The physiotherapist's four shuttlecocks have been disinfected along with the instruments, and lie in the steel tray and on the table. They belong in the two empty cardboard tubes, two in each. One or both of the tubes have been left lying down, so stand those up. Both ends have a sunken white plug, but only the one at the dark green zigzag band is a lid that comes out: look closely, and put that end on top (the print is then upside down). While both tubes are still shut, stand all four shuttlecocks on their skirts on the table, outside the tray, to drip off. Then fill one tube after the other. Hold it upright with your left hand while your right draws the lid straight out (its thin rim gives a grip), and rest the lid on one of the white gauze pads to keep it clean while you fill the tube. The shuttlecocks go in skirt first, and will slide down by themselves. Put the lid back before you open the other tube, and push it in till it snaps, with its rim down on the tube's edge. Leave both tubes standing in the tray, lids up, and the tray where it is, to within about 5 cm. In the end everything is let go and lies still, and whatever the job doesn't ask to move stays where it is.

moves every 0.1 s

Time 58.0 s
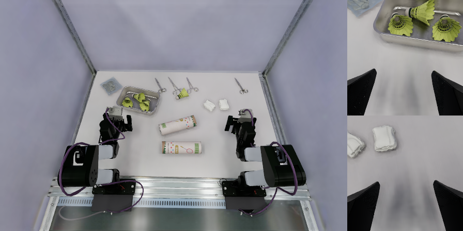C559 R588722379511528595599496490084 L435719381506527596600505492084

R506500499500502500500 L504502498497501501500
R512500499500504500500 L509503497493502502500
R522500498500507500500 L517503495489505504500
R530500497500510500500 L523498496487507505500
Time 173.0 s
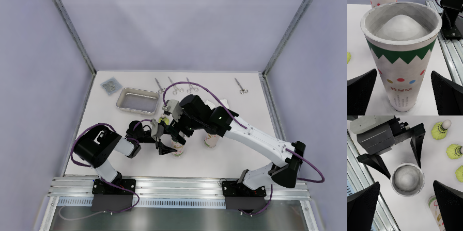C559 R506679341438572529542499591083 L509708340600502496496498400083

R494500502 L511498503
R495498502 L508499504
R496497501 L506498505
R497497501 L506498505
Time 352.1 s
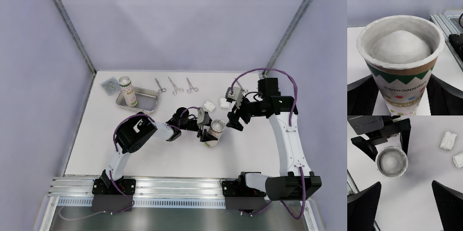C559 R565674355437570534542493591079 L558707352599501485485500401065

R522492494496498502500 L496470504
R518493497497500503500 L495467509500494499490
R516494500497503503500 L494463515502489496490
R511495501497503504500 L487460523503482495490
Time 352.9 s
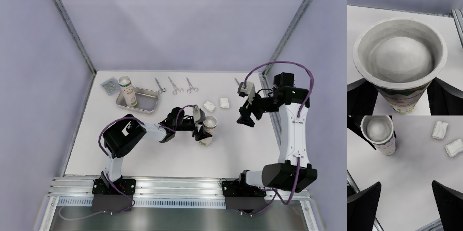C559 R574671358438570536545494589079 L549706357599512510510494401065

R496500496498500503500 L459448546509465490490
R497500496498500503500 L459445546511465490490
R498500497 L471445537512473489490
R499501498 L470443538513473489490
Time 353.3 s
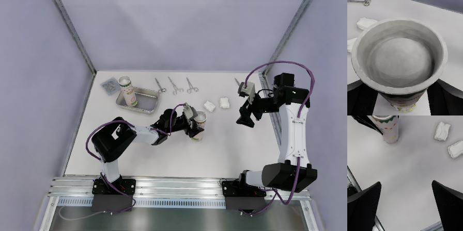C559 R573671357437569535545496589079 L538707365592516535536495407065

L468439538514472488490
L474439532514477488490
L469436534515475488490
L479435528515482487490
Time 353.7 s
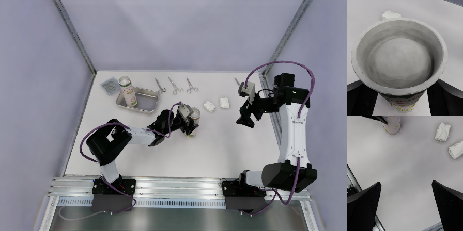C559 R573671357436569535545497589079 L531707370584519550552498414065

L473432530516478486490
L481432525516483486490
L487432521516487485490
L481429524517483485490
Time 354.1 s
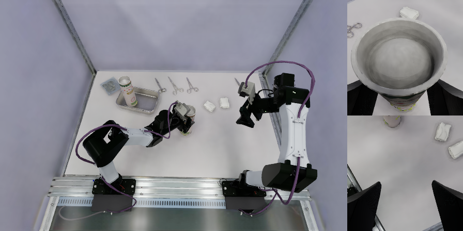C559 R573671357436569535545497589079 L525707374575521562564501423065

L485429521517486484490
L487429519517488484490
L494429516517492484490
L498429513517495483490
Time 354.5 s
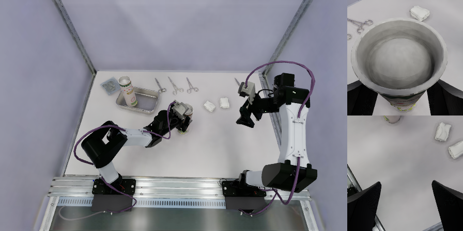C559 R573671357436569535545497589079 L522707376570522568569503428065

L499429512517496483490
L500429512517496483490
L489427518517489483490
L480429522517483484490
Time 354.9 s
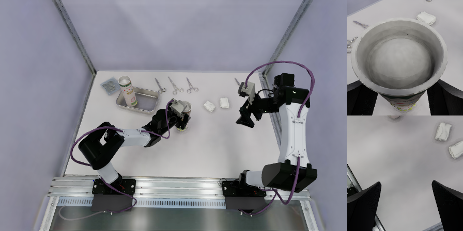C559 R573671357436569534545497589079 L519703379567519572573504431065

L472437526516477486490
L466449528513474489490
L464457528512473490490
L463459528512472490490
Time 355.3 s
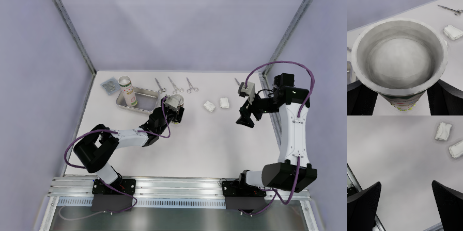C559 R573671357436569534545497589079 L508696386546512588588508453065

L462459528512472490490
L463459528512471490490
L464459528512471490490
L465460529512471490490
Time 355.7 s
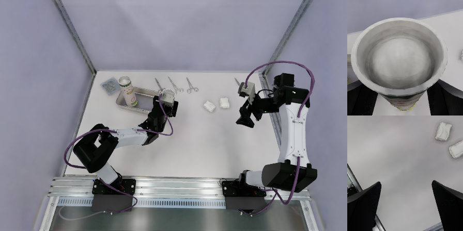C559 R573671357436569534545497589079 L496693393520509598597511479065

L466466530511472491490
L466474530510472492490
L466479529509472493490
L467479528509472492490
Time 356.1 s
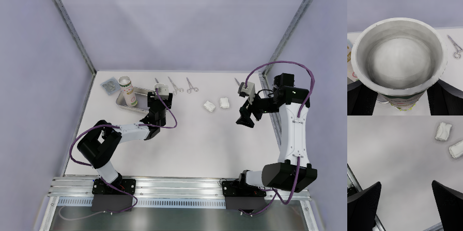C559 R573671357436569534545497589079 L484691400492507599599513507065

L467478528510472492490
L467479527510472492490
L467483527509472493490
L467485526509472494490
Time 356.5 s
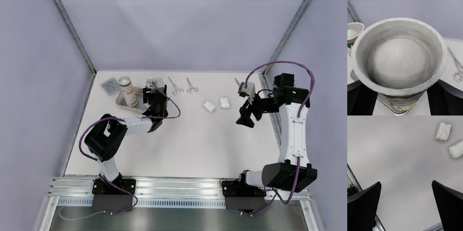C559 R573671357436569534545497589079 L473690408464504593593513535065

L469486526509473494490
L470487526508474494490
L479489526509480494490
L487491525509485494490
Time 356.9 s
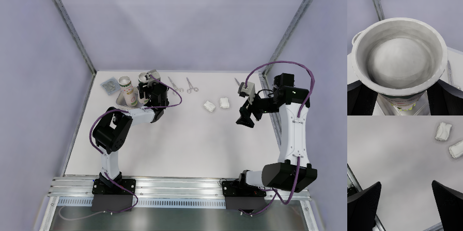C559 R573671357436569534545497589079 L463689415442502581581511558065

L494499520510491493490
L498505517511495493490
L501514512510498493490
L503518510510500493490
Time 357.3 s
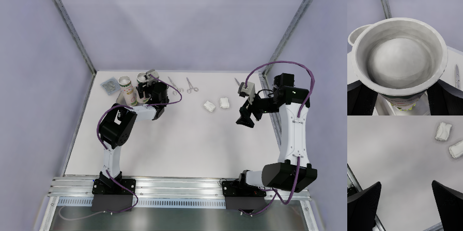C559 R573671357436569534545497589079 L460694418436501577576511564065

L505515508509501494490
L506513506509502494490
L505512505508502495490
L505510505508502495490
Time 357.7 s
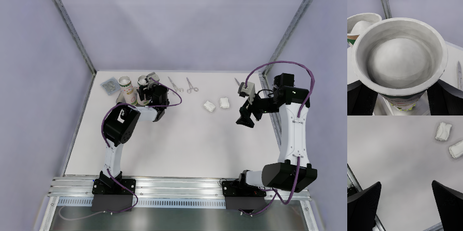C559 R573671357436569534545497589079 L460700418436501577576511564065

L505509505508502495490
L505507505508502495490
L505506505508502495490
L505506505508502495490
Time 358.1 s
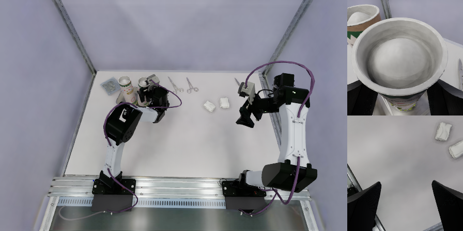C559 R573671357436569534545497589079 L460703418436501577576511564065

L505507505508502495490
L505507505507502495490
L505507504506502496490
L505506504506502496490
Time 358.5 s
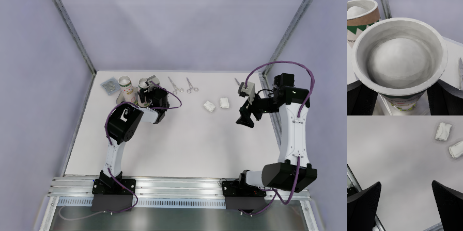C559 R573671357436569534545497589079 L460705419436501576576510564065

L505506504506502496490
L505505504506502496490
L505505504506502496490
L505505504505502496490
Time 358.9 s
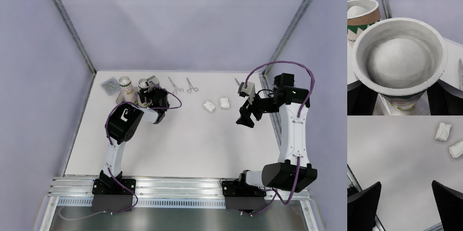C559 R573671357436569534545497589079 L460705418435500576576509565065

L505505504505502496490
L505505504504502497490
L505505504504502497520
L505505504503503498520
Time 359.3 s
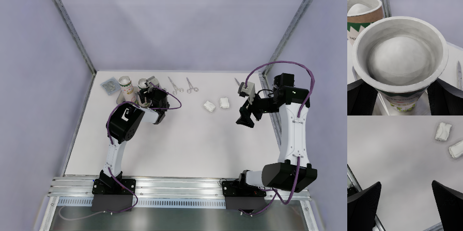C559 R573671357436569534545497589079 L460706419435499576576506565074

L504505503501503499518
L503495502
L502487501503501498500
L501487500503500498500
